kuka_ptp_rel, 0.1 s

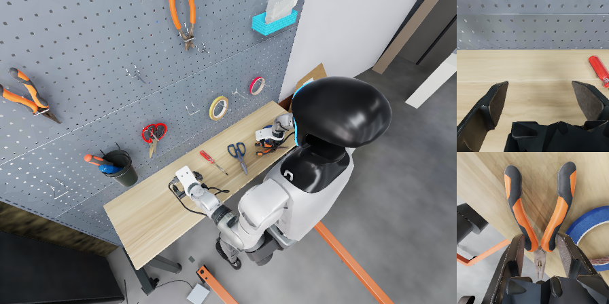R joints -45 -49 62 21 27 47 34, 242 -217 29, 3 9 -100, 81 -58 -2, 39. L joints -8 10 8 0 -5 29 -6, 325 204 85, 85 2 -53, 2 -100 0, 82. Camera -74 287 835, 44 -34 -83, -61 -79 0

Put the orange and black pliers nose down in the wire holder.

R: PTP_REL {A1 1.88, A2 -0.91, A3 -4.53, A4 -5.78, A5 3.35, A6 2.57, A7 -4.71}
R: GRIP(0.0)
